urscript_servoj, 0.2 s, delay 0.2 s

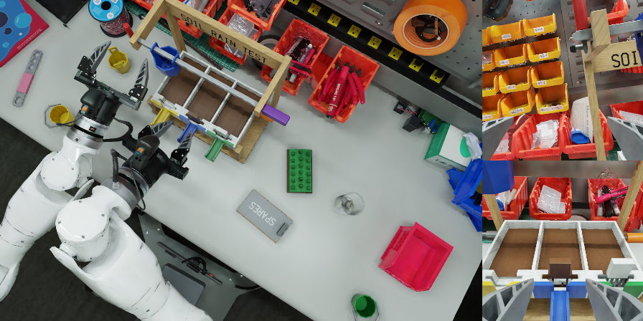R joints -36 -105 43 -82 72 42 -89, 596 109 186, 87 -3 -50, -3 -100 0, 45. L joints 67 -56 -73 -91 -27 5 14, 691 290 212, 98 0 18, 2 -99 -16, 81. Camera 488 -102 921, 16 8 -98, 47 -88 0
servoj([-0.6276, -1.8299, 0.7500, -1.4327, 1.2648, 0.7346, -1.5575]) # right
rq_move(113) # right
servoj([1.1618, -0.9815, -1.2777, -1.5959, -0.4672, 0.0850, 0.2470]) # left
rq_move(0) # left

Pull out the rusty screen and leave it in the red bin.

servoj([-0.5704, -1.8052, 0.7309, -1.2615, 1.2111, 0.6665, -1.3754]) # right
